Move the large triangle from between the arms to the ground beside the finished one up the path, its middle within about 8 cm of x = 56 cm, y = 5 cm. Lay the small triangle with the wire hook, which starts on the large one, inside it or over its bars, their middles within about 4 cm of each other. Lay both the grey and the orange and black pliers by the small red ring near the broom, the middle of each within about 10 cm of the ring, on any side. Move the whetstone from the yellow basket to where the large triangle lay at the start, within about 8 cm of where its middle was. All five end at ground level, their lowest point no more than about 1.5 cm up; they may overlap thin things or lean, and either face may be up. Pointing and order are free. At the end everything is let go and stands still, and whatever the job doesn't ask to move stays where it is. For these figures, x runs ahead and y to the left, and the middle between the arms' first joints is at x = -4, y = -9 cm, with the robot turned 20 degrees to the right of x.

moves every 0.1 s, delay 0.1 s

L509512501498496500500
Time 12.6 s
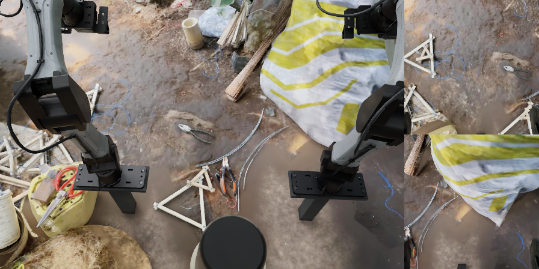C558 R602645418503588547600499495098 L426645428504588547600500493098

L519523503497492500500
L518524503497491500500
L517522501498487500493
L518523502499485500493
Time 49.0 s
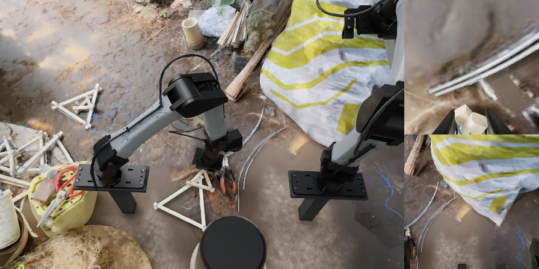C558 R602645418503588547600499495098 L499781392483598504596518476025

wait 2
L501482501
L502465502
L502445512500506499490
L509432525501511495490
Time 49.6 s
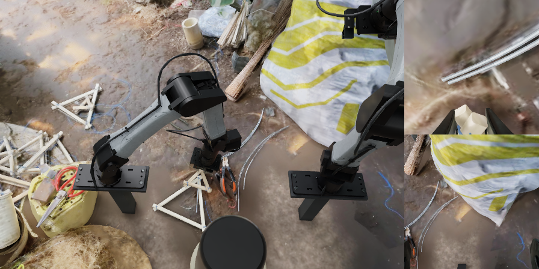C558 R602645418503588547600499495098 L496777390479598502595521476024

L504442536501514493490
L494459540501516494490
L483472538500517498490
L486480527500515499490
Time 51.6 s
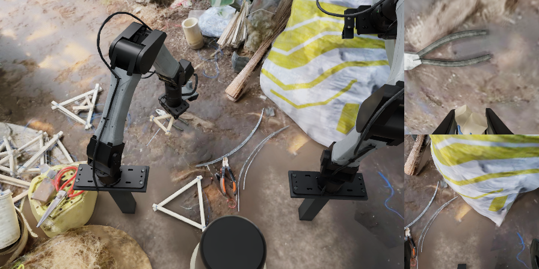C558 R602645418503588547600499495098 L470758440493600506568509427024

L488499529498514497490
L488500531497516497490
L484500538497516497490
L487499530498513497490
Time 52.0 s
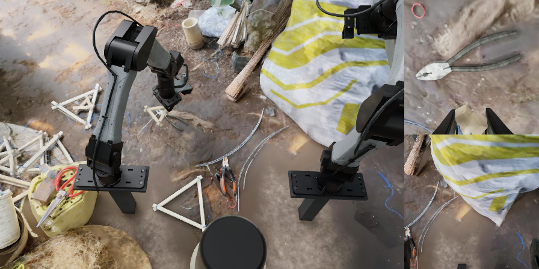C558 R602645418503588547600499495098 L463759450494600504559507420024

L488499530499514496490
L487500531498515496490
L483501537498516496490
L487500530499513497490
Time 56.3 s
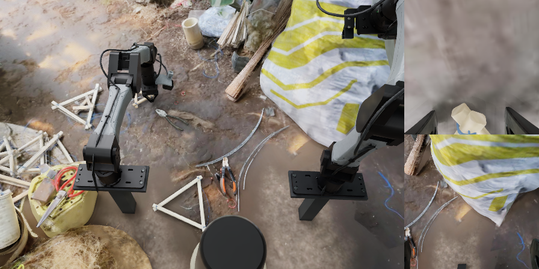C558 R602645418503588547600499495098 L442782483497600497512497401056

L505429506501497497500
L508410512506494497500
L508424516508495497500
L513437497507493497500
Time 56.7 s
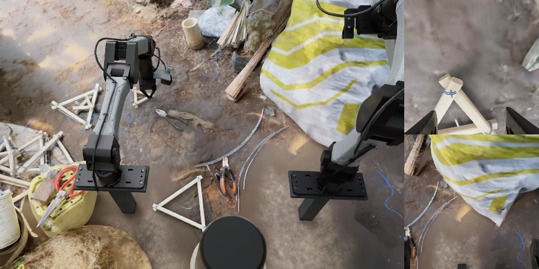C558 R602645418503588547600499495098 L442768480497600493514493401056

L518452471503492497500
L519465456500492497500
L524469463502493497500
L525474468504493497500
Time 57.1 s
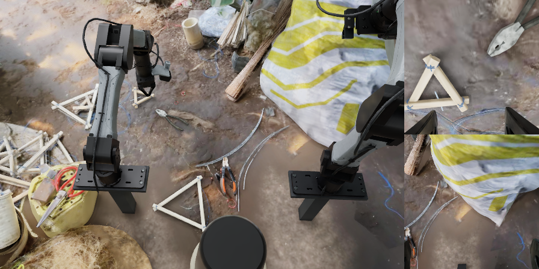C558 R602645418503588547600499495098 L444758470497600494520494402056

L520479478503494497500
L518482477503494497496
L519483476504493496500
L521482468503493496500
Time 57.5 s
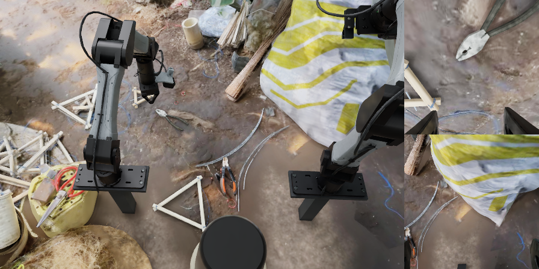C558 R602645418503588547600499495098 L447756459497600494525495403053

L520481480503495496500
L521482479503494496500
L521484476504494496500
L522485467503493497500
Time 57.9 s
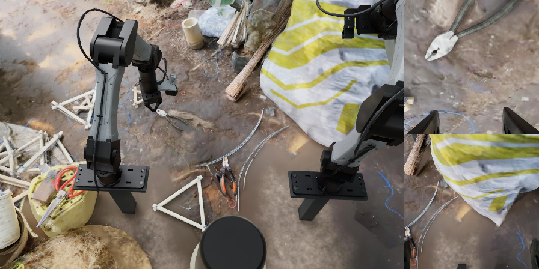C558 R602645418503588547600499495098 L450755448497600494529496404052

L520485478503494497500
L519486478503494496500
L519487476504493496500
L521487467503493496500
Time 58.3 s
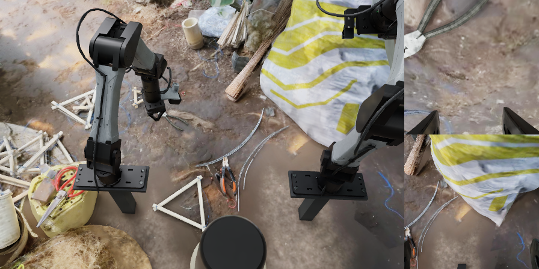C558 R602645418503588547600499495098 L454755437497600495533496406052

L519488478502494496500
L519489477502494496500
L519490475503493496500
L522490465502493497500
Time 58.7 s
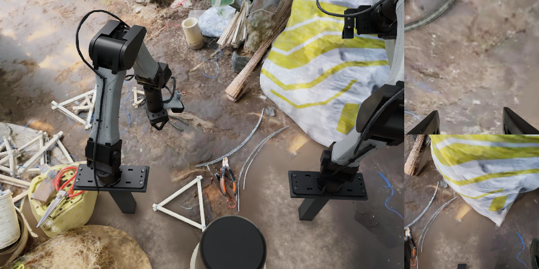C558 R602645418503588547600499495098 L457754426497600495537497407052

L519491476502494496500
L518492477502493496495
L519493474503492496495
L521494465502492496500
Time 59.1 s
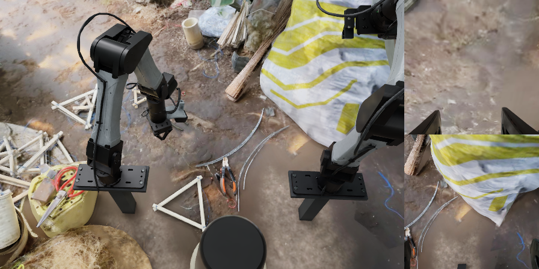C558 R602645418503588547600499495098 L460755415496600496540498408049

L518493475502493496500
L517495475501492496500
L519496473502492496500
L521497464501492496500
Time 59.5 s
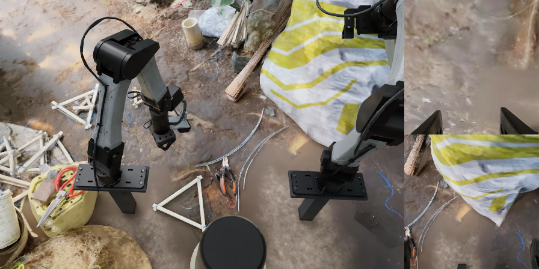C558 R602645418503588547600499495098 L463755404496600497543499410048

L517496474501492497500
L517497475501491496500
L520499472502491496500
L519500467501491496500
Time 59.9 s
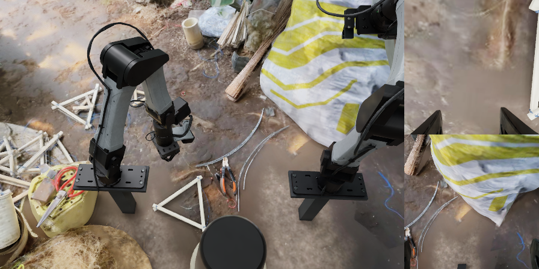C558 R602645418503588547600499495098 L467756394496600498546500411048

L518502466500490497500
L516504468500490497500
L514504472499490498500
L509506474498491499500
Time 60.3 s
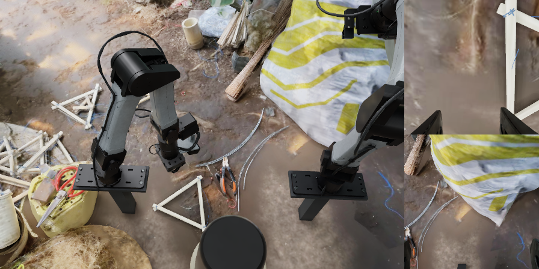C558 R602645418503588547600499495098 L472758384498600501549501413048

L506506477498491499500
L506505479498493499500
L504504482497494500500
L504503486497495500500
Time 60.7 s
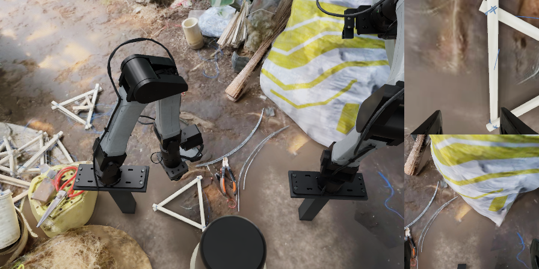C558 R602645418503588547600499495098 L474759378499600501553502415048

L504503488498496500500
L505503488498497499500
L505503488498497499500
L504503488498497499500
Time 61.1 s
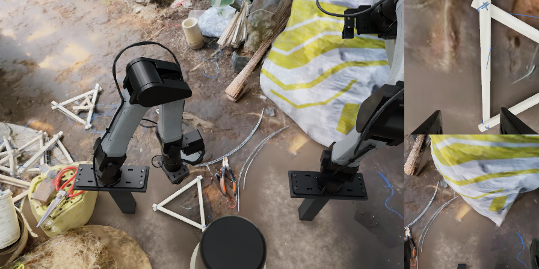C558 R602645418503588547600499495098 L474760375499600501555502417048

L503502488498498500500
L502501490
L502501493
L501501495
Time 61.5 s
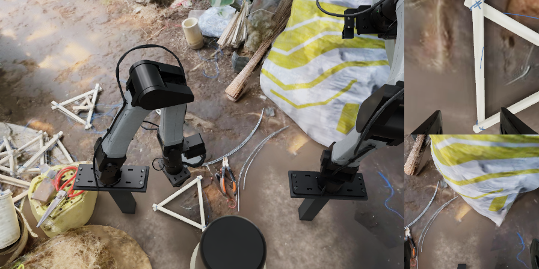C558 R602645418503588547600499495098 L475761373499600501556502417048

L501501495
L502500495
L502500495
L502500495
L502500495
L502500495
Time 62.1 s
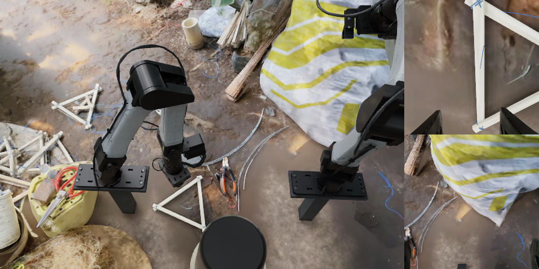C558 R602645418503588547600499495098 L475761373498600501556502417048

L502500496
L502500497
hold
hold
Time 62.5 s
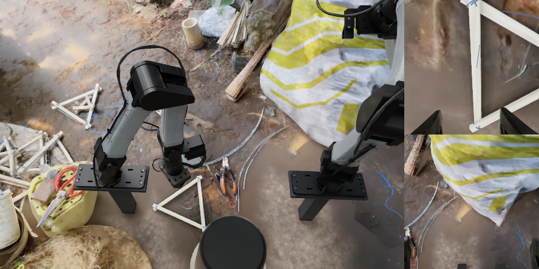C558 R602645418503588547600499495098 L475761372499600500557501418048

hold
hold
L502515498500499500500
L503528496
L502526496
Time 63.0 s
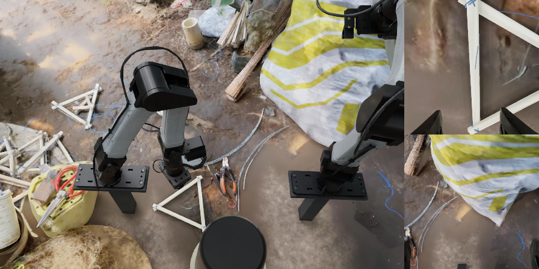C558 R602645418503588547600499495098 L476764371499600500557500418048

L501524497500498500500
L504522500
L503520500
L501517500
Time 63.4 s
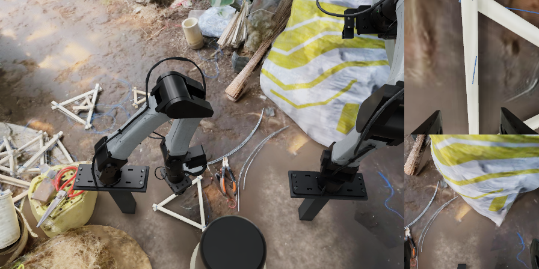C558 R602645418503588547600499495098 L475773370499600499558500418048

L503515501
L503513501
L503509501
L502508501
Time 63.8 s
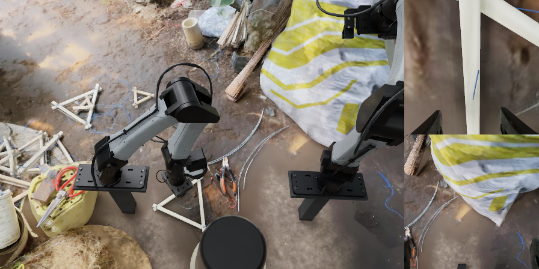C558 R602645418503588547600499495098 L476778370499600499558500419048

L503508501
L503508501
L500506501
L499505502
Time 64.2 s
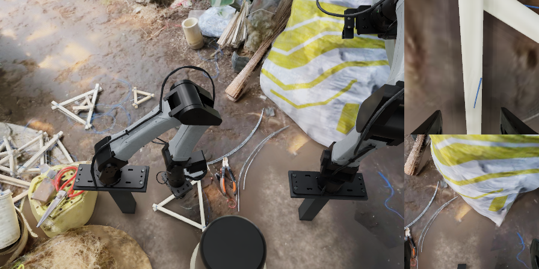C558 R602645418503588547600499495098 L476781370499600499558500419048

L499503502
L499501502
hold
hold
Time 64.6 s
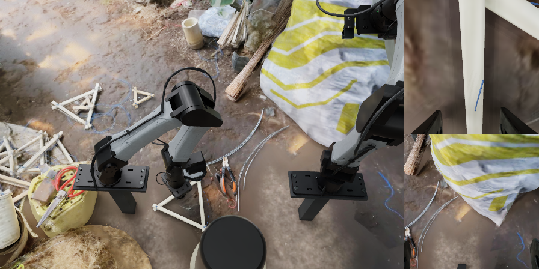C558 R602645418503588547600499495098 L475782370499600500558500419048

hold
hold
hold
hold
hold
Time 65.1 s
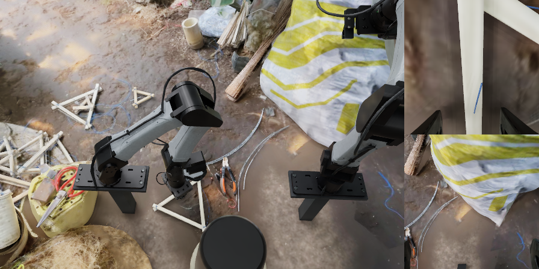C558 R602645418503588547600499495098 L476782370500600500558500419048

hold
L498500501500499500471
L498500500500499500471
L498500500500499501487
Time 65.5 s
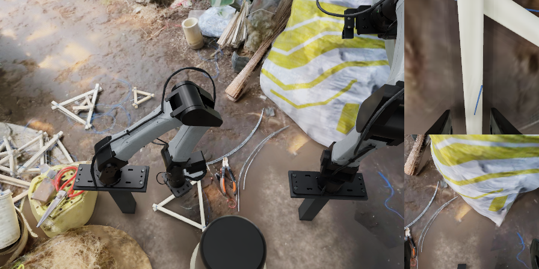C558 R602645418503588547600499495098 L476782371500600500558500419026

L497500499
L497500499
L497500499
L497500499499499501488
L497500499499499501488
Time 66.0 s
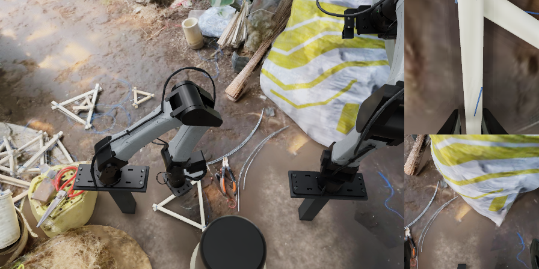C558 R602645418503588547600499495098 L476782371501600500558500419016

L497500499
L497500499
L497500499
L497500499500500501489
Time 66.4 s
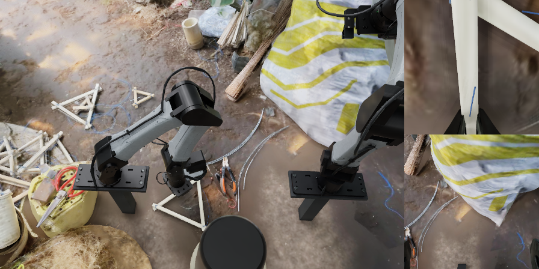C558 R602645418503588547600499495098 L476782371501600500558499419012

L497500499
L497500499
L497500499
L497500499
L499483500
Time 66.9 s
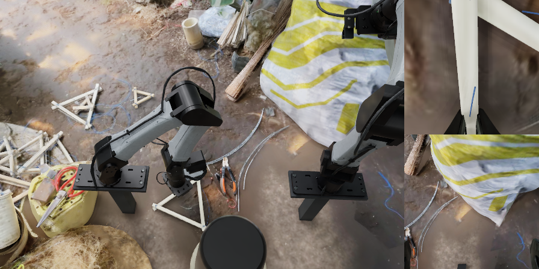C558 R602645418503588547600499495098 L476782371501600500558499419012

L501466500
L507446511501495499490
L519437523502490494490
L517449535503488493490
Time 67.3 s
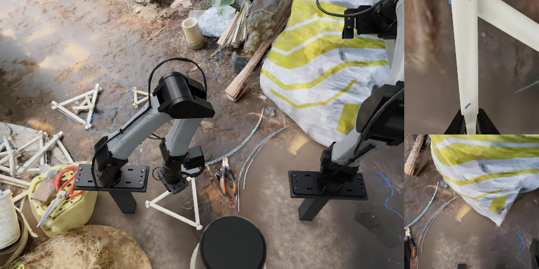C558 R602645418503588547600499495098 L472770371494600497560502420012

L510465540503488493490
L501476541502490496490
L502483530502495497490
L505488535503496495490
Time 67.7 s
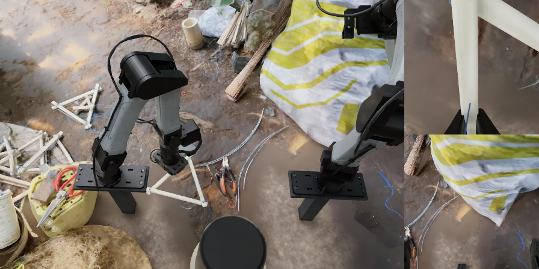C558 R602645418503588547600499495098 L470760381495600497573501431012

L506491542504495495490
L501492549503493496490
L503493539504496496490
L501494540504497496490
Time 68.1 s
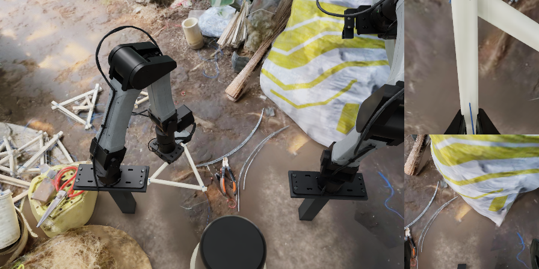C558 R602645418503588547600499495098 L468758391497600496579500439012

L495495541503496497490
L492496548503493498490
L495498537502496498490
L492499534502496499490
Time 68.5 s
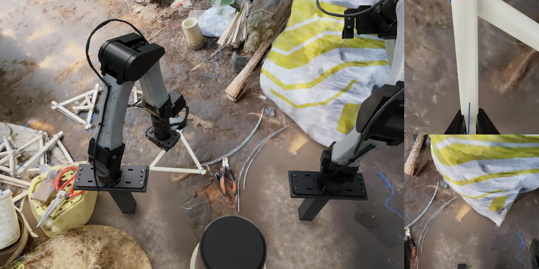C558 R602645418503588547600499495098 L465757403499600498584500446012

L489499536501495499490
L485499544502493499490
L491498537502495499490
L489498536502495499490
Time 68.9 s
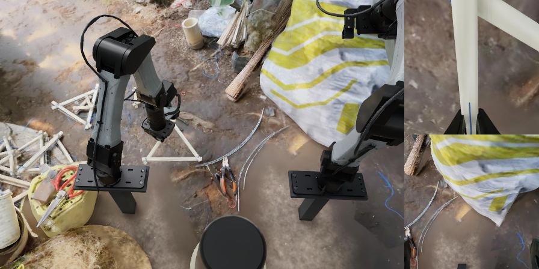C558 R602645418503588547600499495098 L460758413499600498589499453012

L486499537501494499490
L482499544502492499490
L488498536502494499490
L487498535502495499490
